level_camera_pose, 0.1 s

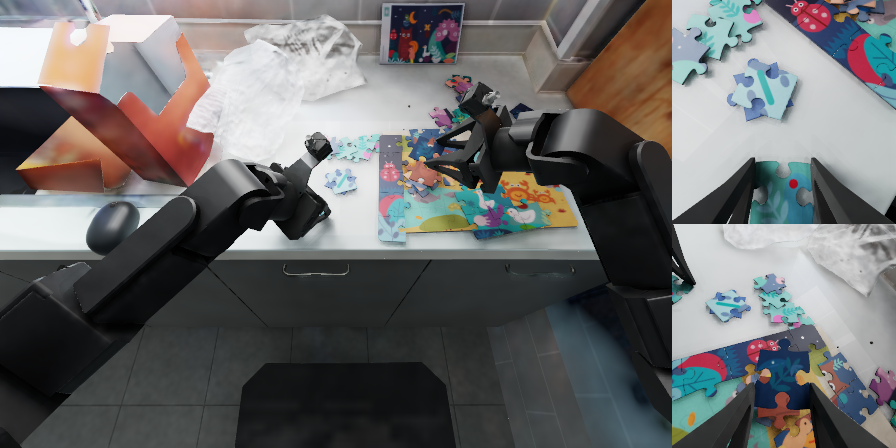R 161 351 328, -64 59 49, 46 -23 86, 41. L -32 417 273, 49 77 41, 65 -1 -76, 41. Base. Camera 430, 0 87 50, 100 0 0
R540588332436559549546477586041 L492604318549577541565499424041 B500500500

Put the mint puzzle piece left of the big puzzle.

R537587329431559542533475591037 L492604318549577541565499424036
